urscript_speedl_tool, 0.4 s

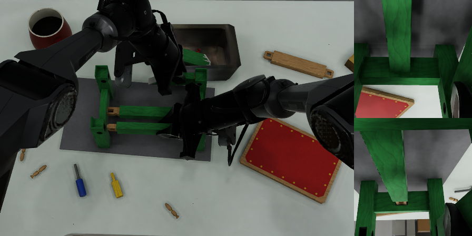R -24 868 357, -69 73 6, -8 0 -100, 14. L 5 853 468, 37 93 0, 2 -1 100, 14. Camera 955, 0 92 40, 100 0 0

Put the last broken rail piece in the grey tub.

speedl(in_tool([-0.001, 0.000, -0.001, 0.00, 0.00, 0.00]), a=5) # right
rq_move(255) # right
speedl(in_tool([0.022, 0.004, -0.008, 0.01, -0.01, -0.01]), a=5) # left
rq_move(236) # left
